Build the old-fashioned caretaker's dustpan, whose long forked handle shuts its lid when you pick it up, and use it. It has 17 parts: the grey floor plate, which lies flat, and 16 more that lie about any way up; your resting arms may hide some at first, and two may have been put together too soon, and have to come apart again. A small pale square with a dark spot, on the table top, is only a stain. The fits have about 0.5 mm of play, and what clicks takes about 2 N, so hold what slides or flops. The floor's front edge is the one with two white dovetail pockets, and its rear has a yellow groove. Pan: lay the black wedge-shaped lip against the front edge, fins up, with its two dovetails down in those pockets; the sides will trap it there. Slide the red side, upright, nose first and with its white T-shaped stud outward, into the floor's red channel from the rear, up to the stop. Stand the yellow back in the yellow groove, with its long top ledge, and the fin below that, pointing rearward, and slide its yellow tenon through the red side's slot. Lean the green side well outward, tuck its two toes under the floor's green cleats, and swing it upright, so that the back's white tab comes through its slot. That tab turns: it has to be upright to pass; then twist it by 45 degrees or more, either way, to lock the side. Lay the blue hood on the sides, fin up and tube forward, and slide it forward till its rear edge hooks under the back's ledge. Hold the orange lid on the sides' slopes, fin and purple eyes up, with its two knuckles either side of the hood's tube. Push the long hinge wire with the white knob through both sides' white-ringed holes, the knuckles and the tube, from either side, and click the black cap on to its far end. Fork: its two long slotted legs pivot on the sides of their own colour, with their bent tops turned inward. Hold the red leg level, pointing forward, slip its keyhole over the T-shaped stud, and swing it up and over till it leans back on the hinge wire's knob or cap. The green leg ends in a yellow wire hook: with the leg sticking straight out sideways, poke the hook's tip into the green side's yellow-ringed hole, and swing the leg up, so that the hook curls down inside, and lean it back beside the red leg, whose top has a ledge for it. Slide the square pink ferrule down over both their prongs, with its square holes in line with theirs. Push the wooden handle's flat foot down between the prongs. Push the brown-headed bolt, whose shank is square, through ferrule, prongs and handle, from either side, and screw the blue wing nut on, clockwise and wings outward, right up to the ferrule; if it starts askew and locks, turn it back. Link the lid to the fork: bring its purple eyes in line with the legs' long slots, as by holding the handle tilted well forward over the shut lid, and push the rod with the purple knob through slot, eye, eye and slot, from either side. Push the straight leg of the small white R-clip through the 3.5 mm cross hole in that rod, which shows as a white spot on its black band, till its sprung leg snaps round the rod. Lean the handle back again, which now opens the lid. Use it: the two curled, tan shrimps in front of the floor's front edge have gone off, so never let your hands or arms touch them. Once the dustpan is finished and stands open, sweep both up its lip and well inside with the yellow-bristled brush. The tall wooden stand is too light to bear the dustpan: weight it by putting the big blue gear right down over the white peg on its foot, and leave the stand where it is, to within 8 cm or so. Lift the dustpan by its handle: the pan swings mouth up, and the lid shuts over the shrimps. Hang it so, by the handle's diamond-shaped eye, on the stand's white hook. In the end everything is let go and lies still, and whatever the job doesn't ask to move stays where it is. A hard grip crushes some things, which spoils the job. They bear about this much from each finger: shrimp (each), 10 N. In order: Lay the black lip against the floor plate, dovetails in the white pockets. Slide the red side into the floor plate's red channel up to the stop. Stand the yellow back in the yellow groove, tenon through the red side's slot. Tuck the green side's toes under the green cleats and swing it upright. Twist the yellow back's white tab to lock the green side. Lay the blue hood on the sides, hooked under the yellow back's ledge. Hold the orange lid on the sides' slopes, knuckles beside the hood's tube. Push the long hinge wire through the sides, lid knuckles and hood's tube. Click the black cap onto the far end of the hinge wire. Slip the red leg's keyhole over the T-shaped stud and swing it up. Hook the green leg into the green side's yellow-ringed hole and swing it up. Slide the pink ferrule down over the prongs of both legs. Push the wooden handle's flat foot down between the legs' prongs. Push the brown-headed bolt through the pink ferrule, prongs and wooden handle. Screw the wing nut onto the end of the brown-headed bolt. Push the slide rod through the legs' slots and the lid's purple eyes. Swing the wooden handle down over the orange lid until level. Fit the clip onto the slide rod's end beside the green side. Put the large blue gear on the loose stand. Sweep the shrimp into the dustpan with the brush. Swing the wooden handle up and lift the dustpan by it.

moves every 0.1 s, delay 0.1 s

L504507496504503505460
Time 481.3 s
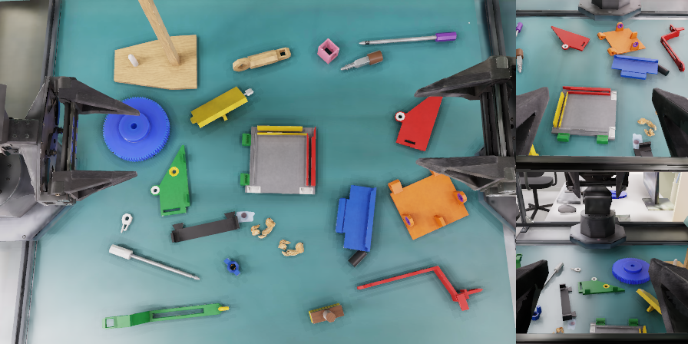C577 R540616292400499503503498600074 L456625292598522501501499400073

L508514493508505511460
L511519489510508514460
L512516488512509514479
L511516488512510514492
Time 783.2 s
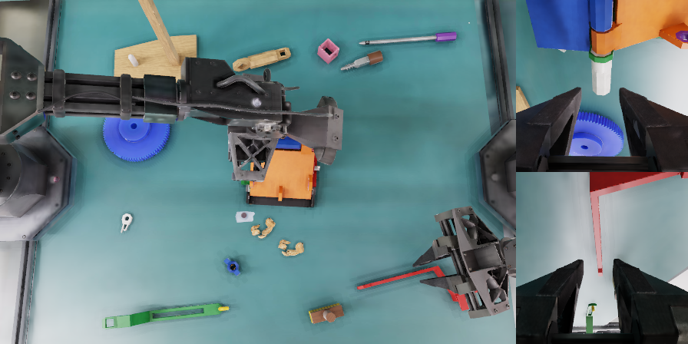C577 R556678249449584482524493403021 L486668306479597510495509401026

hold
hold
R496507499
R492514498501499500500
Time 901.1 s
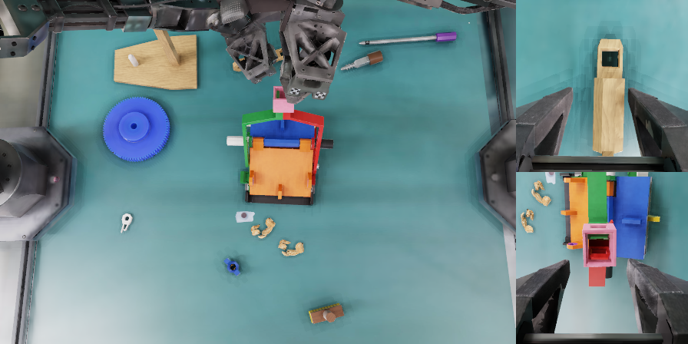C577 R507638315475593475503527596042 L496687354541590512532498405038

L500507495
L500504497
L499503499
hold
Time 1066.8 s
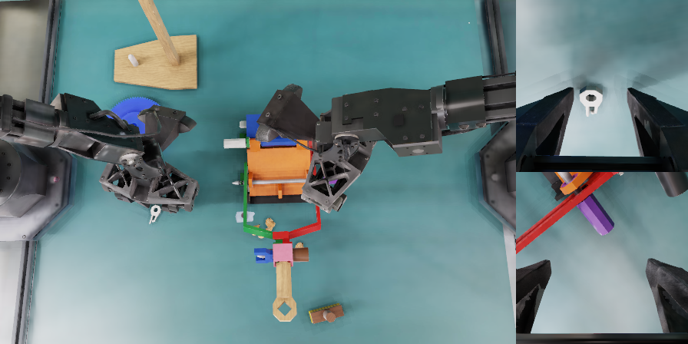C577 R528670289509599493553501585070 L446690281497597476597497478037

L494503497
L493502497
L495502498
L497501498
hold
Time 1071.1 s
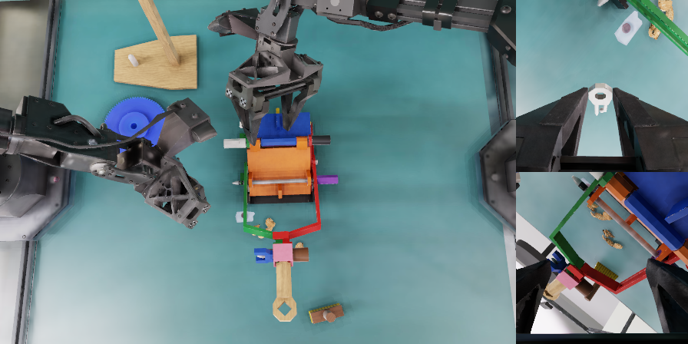C577 R497661306480572434572556540070 L469674281548587487560457433016

R480511514490506507500 L515498503511511484490
R490505505495502504500 L515498503512511485490
R495500499498500503500 L514499504512510485490
R496500498 L513500504514510486490
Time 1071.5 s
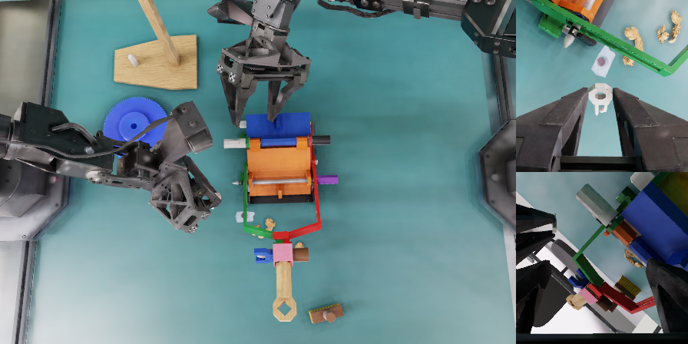C577 R492664310472566430572563530070 L476671283563577491541457420016

R497500498 L511500504514509486490
R498501498 L510499504514509486490
R499501498 L509498504515509487490
L509498504516508487490
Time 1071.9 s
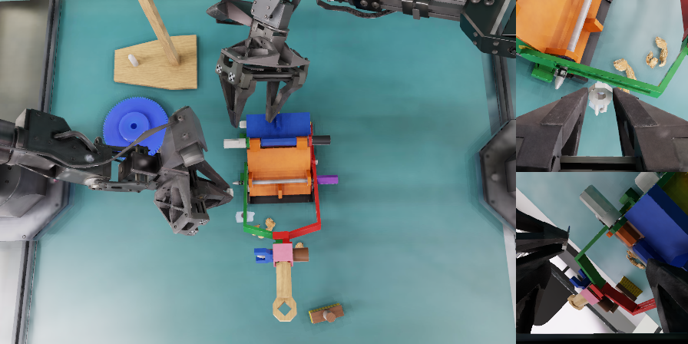C577 R492664310471565429571564530070 L481669284576565495525465410016

L507498504517507487490
L506497504516506487490
L505498505516506487490
L504498505517506487490
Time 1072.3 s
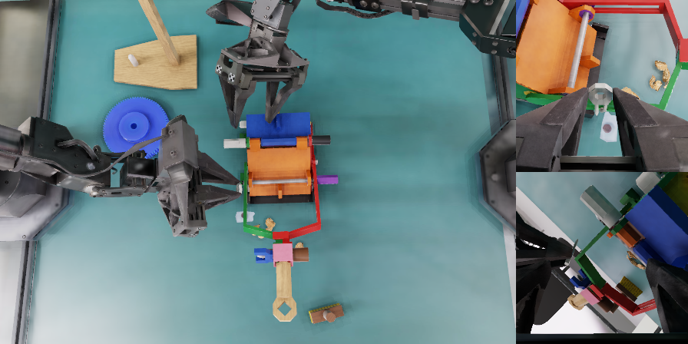C577 R492664310471565429570564530070 L484666285585553500514478403016

L502499504518506487490
L500498503518505488490
L498501503518504488490
L496503503518504488490
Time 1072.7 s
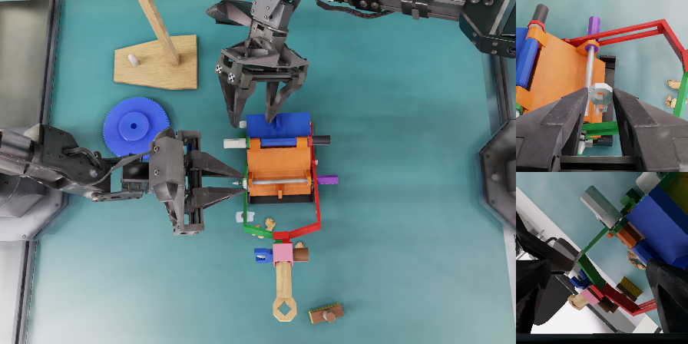C577 R492664310471565429570564530070 L486663287593536504504499400016

L495507502514503491490
L494511501509502495490
L493513500507502497490
L493513500506502497490
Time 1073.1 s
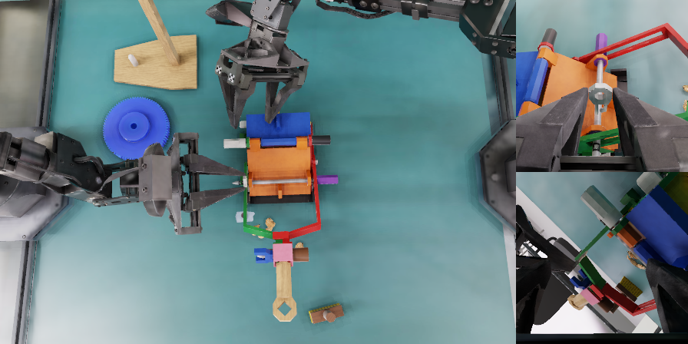C577 R492664310471565429570564530070 L486664287596526505503511401016

L492513500506502497490
L493512500505502498490
L494509501504501500490
L494506502
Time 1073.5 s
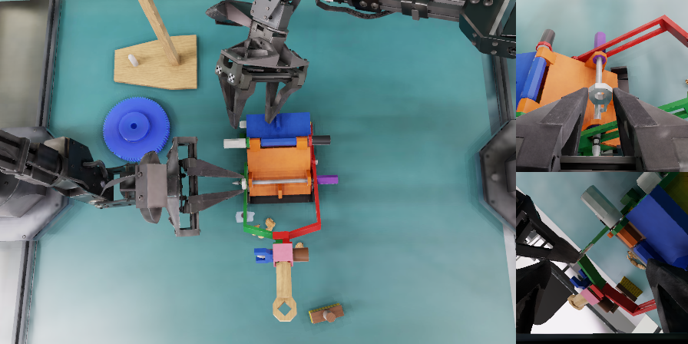C577 R492664310471565429570564530070 L485667287598522504501515401016

L494506501
L495506502
L495505501
L496504502
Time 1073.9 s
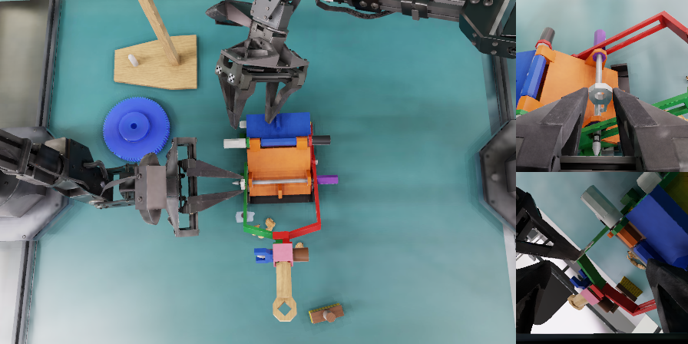C577 R492664309471565429570564530070 L485668287597522504501517401016

L497503501
hold
hold
hold
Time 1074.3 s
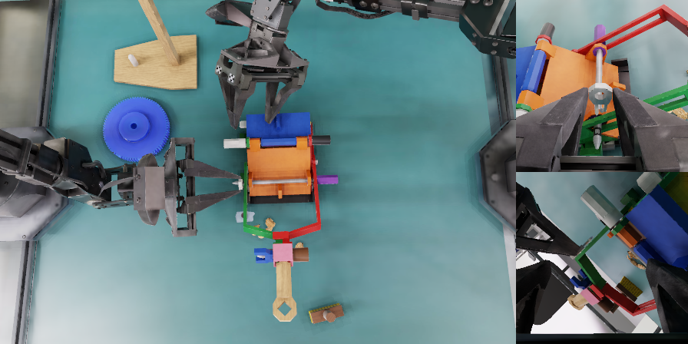C577 R492664309471565429570564530070 L484668287597523505501517402016

hold
L500501502495500500490
L499503504490500501490
L499505507488499502490
L499506507488499503490
L499505504492500502490
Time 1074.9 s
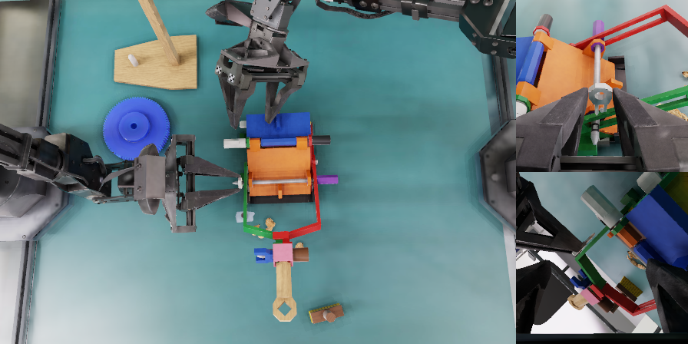C577 R492664309471565429570564530070 L484670288597524502501507400016

L499505502496500501490
L500504502
L500502501
hold
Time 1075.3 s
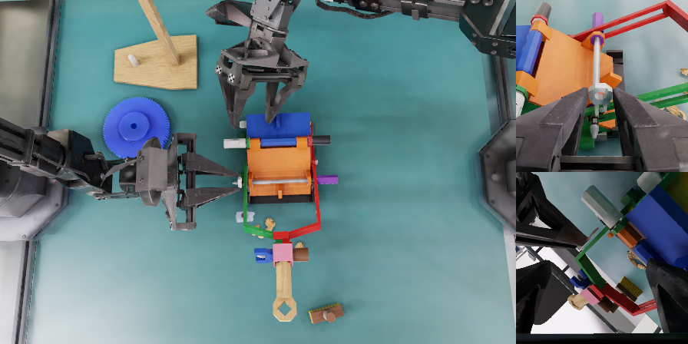C577 R492664309471565429570564530070 L484671288597526501500502400016

hold
hold
hold
hold
hold
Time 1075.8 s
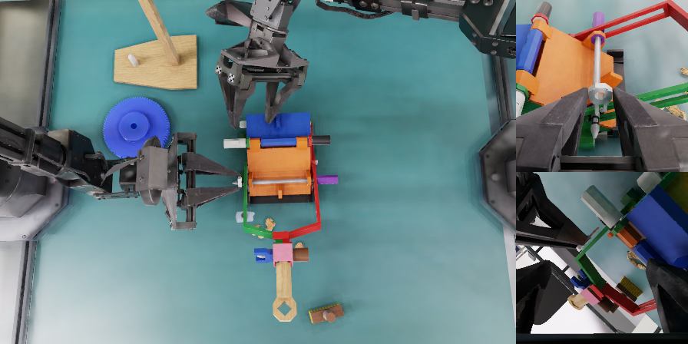C577 R492664309471565429570564530070 L484671289597526501501502400016

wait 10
L500501501
L500502501
L500503501
L500503501
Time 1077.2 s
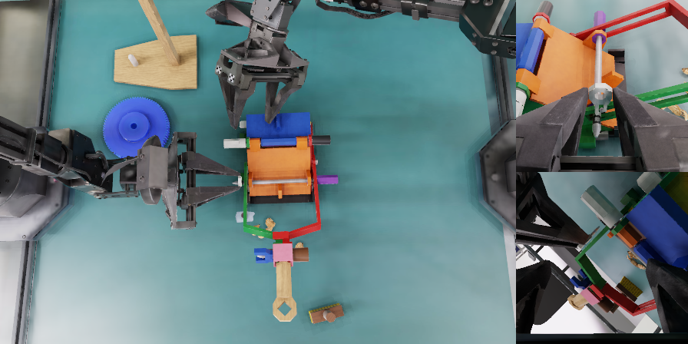C577 R492664309471565429570564530070 L483672289597526501501502400016

L501503501
L501503501
L501503500
L501503500
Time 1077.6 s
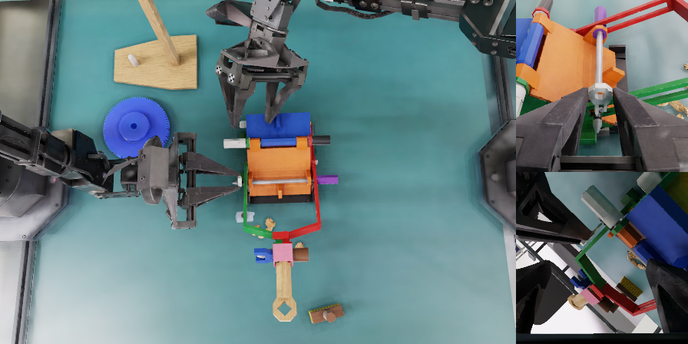C577 R492664309471565429570564530070 L483673289597526501501502400016

L501503500
L502503500
L502503500
hold
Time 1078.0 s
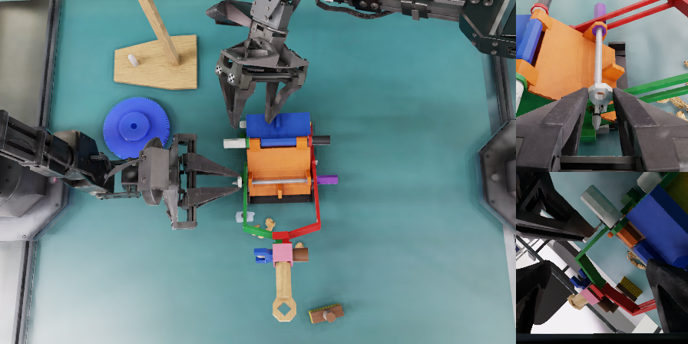C577 R492664309471565429570564530070 L483674289597526501501502400016

hold
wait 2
L501501501
L501502500
L501504501
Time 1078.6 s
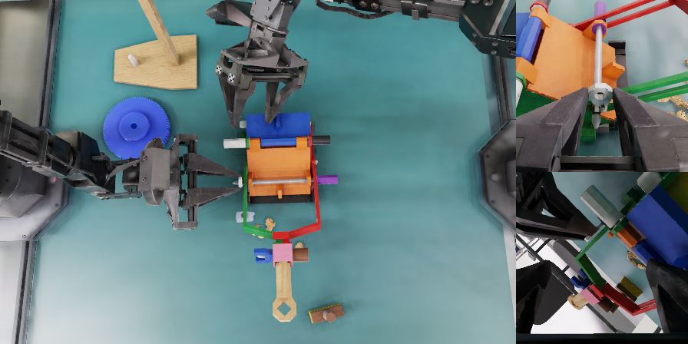C577 R492664309471565429570564530070 L483675289597526501501502400016

L501505500
L500505500
L500505500
L500504500
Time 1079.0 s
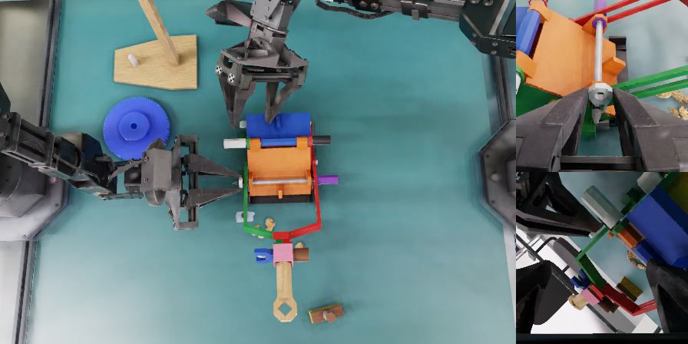C577 R492664309471565429570564530070 L483677289597526501501502400016

L501504500
L500503500
L500503500
L500503500
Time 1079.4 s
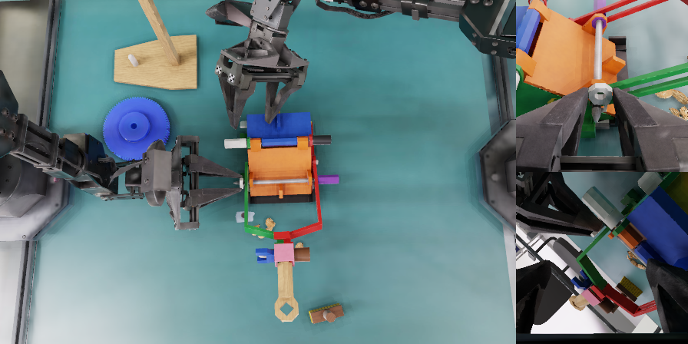C577 R492664309471565429570564530070 L484677289597525501501502400016

L500503500
L499503500
L499503500
L499503500
L499502500
L499503500
L499502500
L499502500
L499502500
L499502500
L499502500
L500501500500500500490
L502499500501501499490
L502499500501501499514
L501499500500500500510
L500499500500500500507
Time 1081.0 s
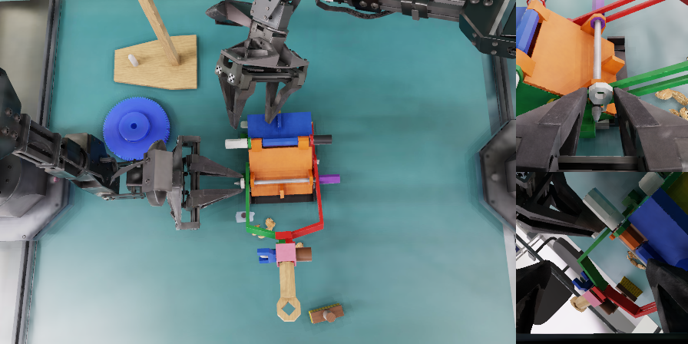C577 R492664309471565429570564530070 L484677289597525501500502400022

L501497500
L501496500
L501496501
L496495500
L492494500
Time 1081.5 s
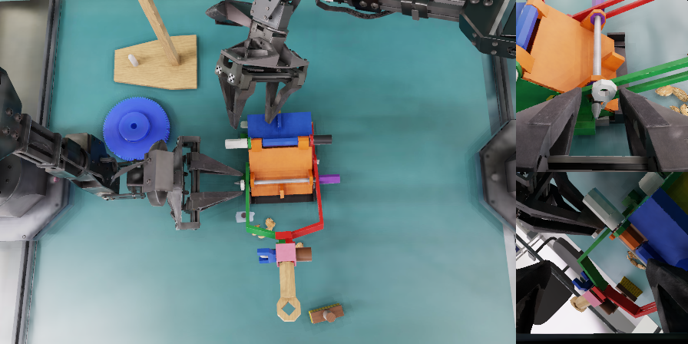C577 R492664309471565429570564530070 L484678289597525501500502400026

L490495500
L489495500
L490495500
L490495500
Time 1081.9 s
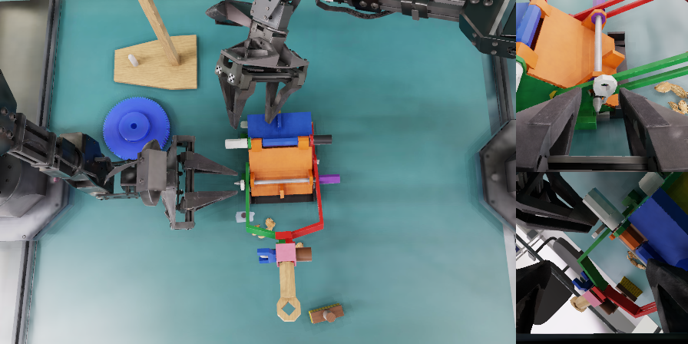C577 R492664309471565429570564530070 L482677289597525501500502400026

L489495500
L490496500
L493497499
L496497499
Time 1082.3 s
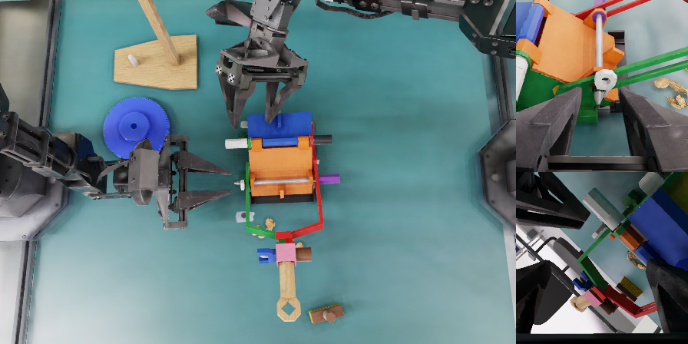C577 R492664309471565429570564530070 L479676289597525501500502400026

L497497499
L497498499
L497499499
L498499500
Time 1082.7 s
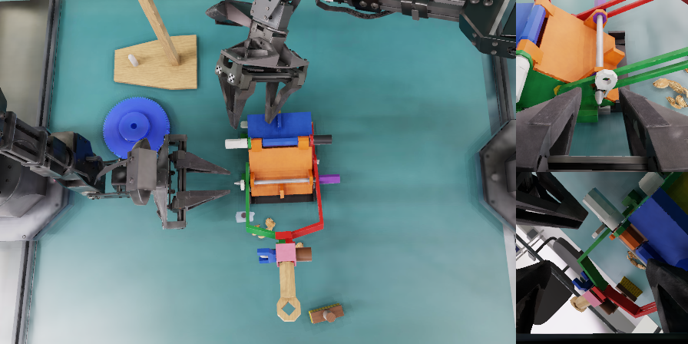C577 R492664309471565429570564530070 L479676289597524501500502400026

hold
hold
hold
hold
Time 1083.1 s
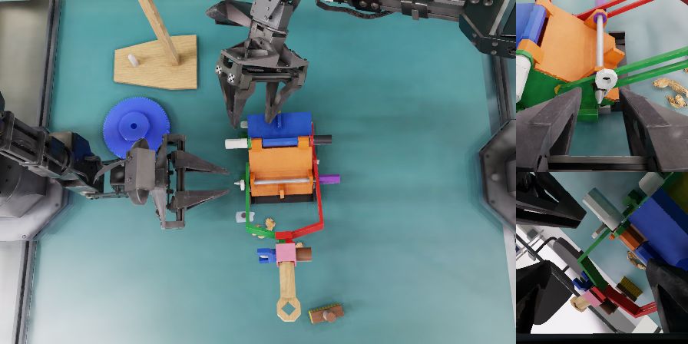C577 R492664309471565429570564530070 L478675289597524501500502400026

L495491501498499503540
L490482502495497506540
L491485507490494510531
L494494509486493513512
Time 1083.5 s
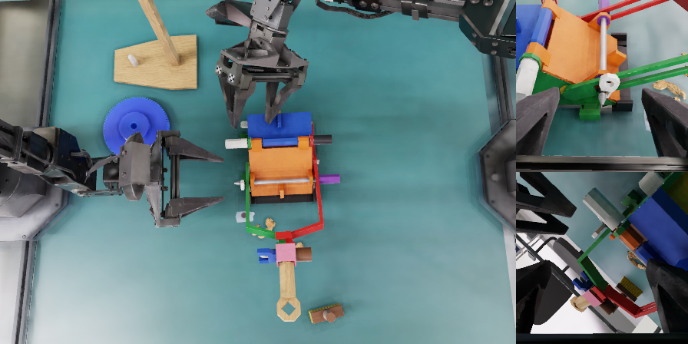C577 R492664309471565429570564530070 L476671290596528502503498400062

L496501511485492514500
L498502514486491514500
L500502515486490514500
L501502515486490514500
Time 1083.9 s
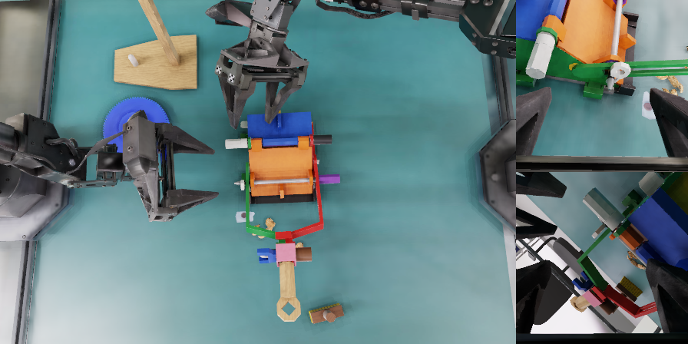C577 R492664309471565429570564530070 L473671293589545504514481403070

L500501515487489514500
L499500515487489513500
L498499515487488513500
L497498516488488513500
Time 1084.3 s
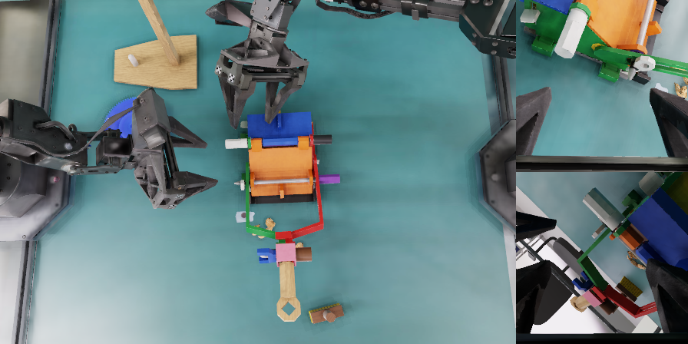C577 R492664309471565429570564530070 L471673298578563507534468412070

L495497516488487513500
L494496516488487513500
L492495517488486512500
L491495517489486512500
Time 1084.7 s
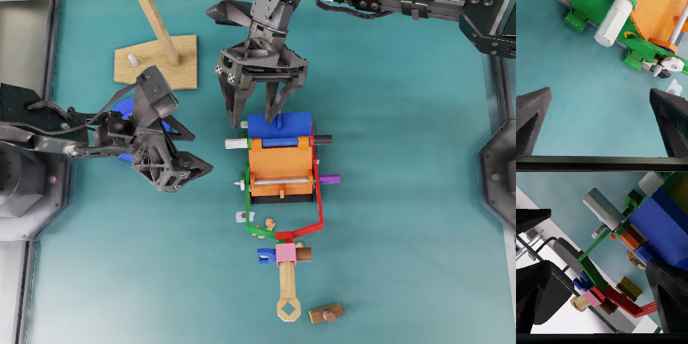C577 R492664309471565429570564530070 L467673302566574507551462423070

L489494517491486513500
L488493516491486513500
L486492516492485513500
L485492516492485512500
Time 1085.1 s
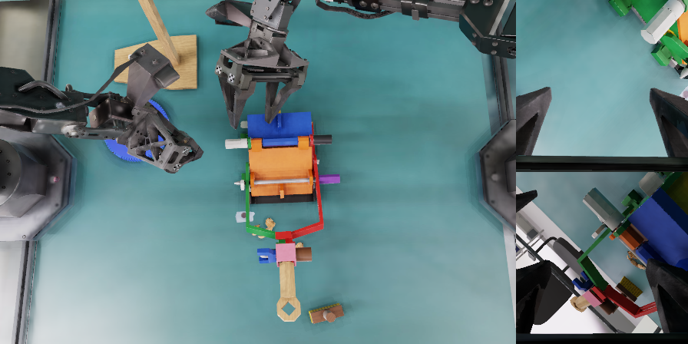C577 R492664309471565429570564530070 L461672307552585507570463439070

L483492516492485512500
L483492516492484512500
L482491515493483513500
L481492514493484513500
